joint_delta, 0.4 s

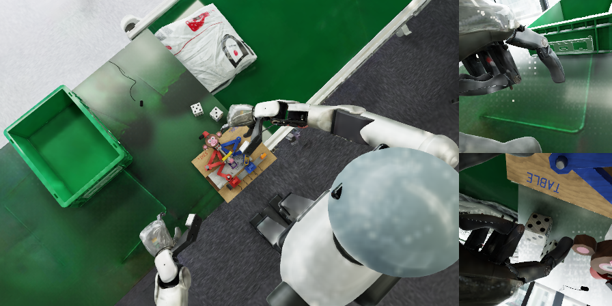R joints -46 -5 55 -48 53 9 -13, 450 -46 67, 2 25 -97, 76 62 18, 81, tips 98 80 102, 39 179 133, 15 103 70, -4 109 76, -20 105 68. L joints -22 67 -53 -108 -17 7 25, 354 358 149, 17 -17 -97, -98 1 -18, 56, tips 98 -97 97, 41 -161 135, 15 -102 70, -3 -112 70, -17 -107 70. Camera 246 168 1236, 14 -12 -98, -68 -73 -1

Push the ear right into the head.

R499507502504503500503505t500501500i500500500 L500500500500500500500504t500499500i500500500m500500500
